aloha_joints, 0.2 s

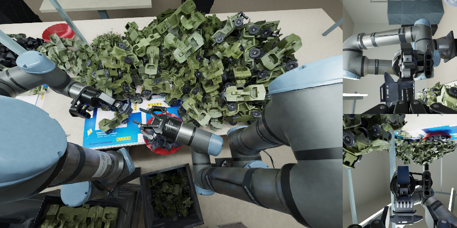R joints -1 -104 -149 72 66 180, 248 111 306, 42 91 -2, -91 42 0, 52. L joints -61 -94 -115 -152 54 -90, 277 169 313, -42 -91 0, 0 0 -100, 2. Camera 70 2 759, 37 -4 -93, -6 -100 2
[-1.069, -1.634, -2.002, -2.648, 0.936, -1.577, 0.02, -0.011, -1.807, -2.605, 1.250, 1.147, 3.148, 0.59]

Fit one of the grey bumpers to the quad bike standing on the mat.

[-1.069, -1.634, -2.002, -2.648, 0.936, -1.577, 0.00, -0.064, -1.793, -2.527, 1.115, 1.201, 3.168, 0.60]
